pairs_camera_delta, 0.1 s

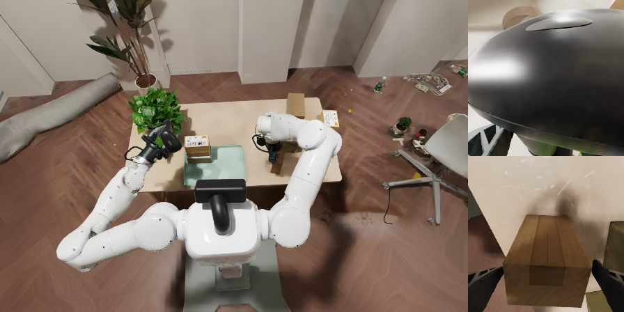R 223 -3 1284, 25 54 80, 24 -84 49, 81. L -295 -109 1114, 52 -79 32, 51 59 63, 49. Camera 1256, -2 -49 -87

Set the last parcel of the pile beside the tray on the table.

R: position x=+2 y=-14 z=-16 rotation rx=+1.3 ry=-7.9 rz=-9.3 grip=+1 | L: position x=+0 y=+0 z=+0 grip=-44
